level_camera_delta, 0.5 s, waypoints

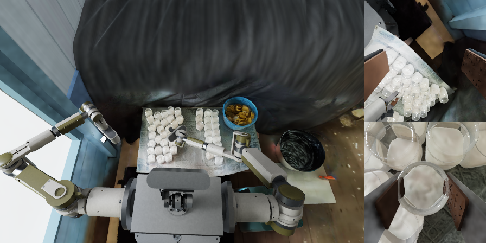R -58 1389 549, -29 90 31, 73 1 68, 45. L -396 1141 415, -2 100 -2, -75 0 66, 84. Camera 1461, 2 90 43, 100 -2 0

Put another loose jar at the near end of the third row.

R536465507501501499490 L500500500
